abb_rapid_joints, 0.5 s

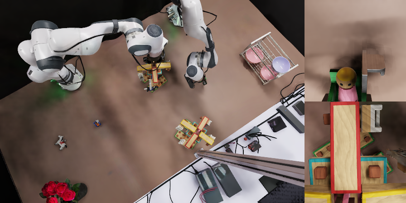R joints 24 22 42 -97 -16 112 -83, 314 31 286, 0 0 -100, 44 90 0, 6. L joints -57 37 29 -118 16 140 54, 522 368 23, 8 49 -87, -99 15 -1, 35. Camera 724 -233 1329, -19 12 -97, 53 85 0
T_ROB_R: MoveAbsJ [23.7,21.8,42.2,-97.2,-15.8,112.4,-83.3], vmax, fine, tool0;
T_ROB_R: g_MoveTo 6.0;
T_ROB_L: MoveAbsJ [-57.1,37.2,29.3,-118.4,16.3,140.1,54.1], vmax, fine, tool0;
T_ROB_L: g_MoveTo 34.7;

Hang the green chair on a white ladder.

T_ROB_R: g_MoveTo 0.0;
T_ROB_L: MoveAbsJ [-55.7,27.4,28.7,-122.3,12.2,139.1,61.6], vmax, fine, tool0;
T_ROB_L: g_MoveTo 0.4;
